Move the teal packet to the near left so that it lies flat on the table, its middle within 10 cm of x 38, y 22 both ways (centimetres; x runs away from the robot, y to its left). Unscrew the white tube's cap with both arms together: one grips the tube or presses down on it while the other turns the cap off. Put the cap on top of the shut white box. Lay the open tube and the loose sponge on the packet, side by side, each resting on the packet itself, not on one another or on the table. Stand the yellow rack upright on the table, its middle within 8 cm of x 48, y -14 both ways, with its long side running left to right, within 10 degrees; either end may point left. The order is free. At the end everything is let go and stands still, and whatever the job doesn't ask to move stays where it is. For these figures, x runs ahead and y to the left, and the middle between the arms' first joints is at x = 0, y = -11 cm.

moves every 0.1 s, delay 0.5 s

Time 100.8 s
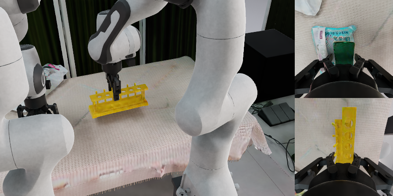C536 R469685514501600499535499406062e528550443 L402703484500600500600500506078e419552415

R498507501
R498505501
R498506501
R498507501
R498507501
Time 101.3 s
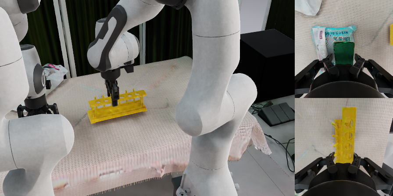C536 R468691513501600499534499406062e524552447 L402703484500600500600500506078e419552415

R499505501501500500519
R499502502501500500519
R499502501501500500519
R499502501500500500512
hold
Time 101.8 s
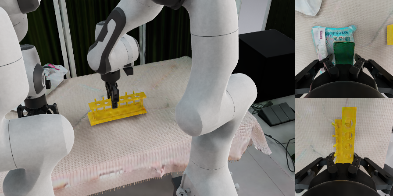C536 R467694513501600499533499406062e523553448 L402703484500600500600500506078e419552415

hold
hold
hold
hold
hold
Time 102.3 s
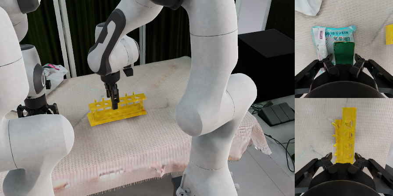C536 R467695514501600500533500406081e523553449 L402703484500600500600500506078e419552415

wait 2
R500479500 L500479500
R500458500 L500458500
R501439498 L500440499
R502439497 L502440498
R501468498 L502469499
R500492499 L502492500
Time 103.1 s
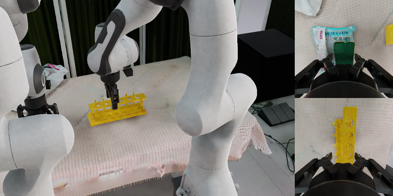C536 R467694514501600500533500406081e523553448 L402702484500600500600500506078e419551413

R500507498 L501508500
R499503500 L500504502
R500497500 L500498501
R500498499 L500498500
hold
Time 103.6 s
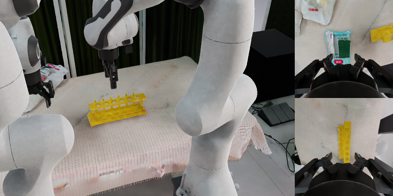C536 R467671514501600500533500406081e533547437 L402679484499600500600501507078e425545394

hold
hold
hold
hold
hold
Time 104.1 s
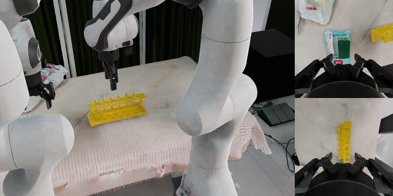C536 R467672514501600500533500406081e532547437 L402680484500600500600500507078e425545395

hold
hold
hold
hold
hold
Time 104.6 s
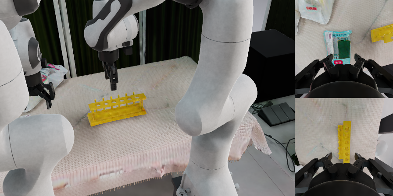C536 R467672514501600500533499406081e532547437 L402680484500600500600500506078e425545395

hold
hold
hold
hold
hold
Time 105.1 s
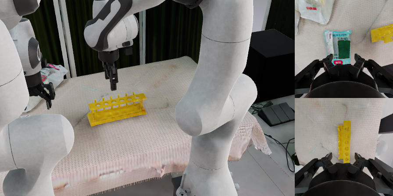C536 R467672514501600500533500406081e532547437 L402681484500600500600500506078e425545395

done
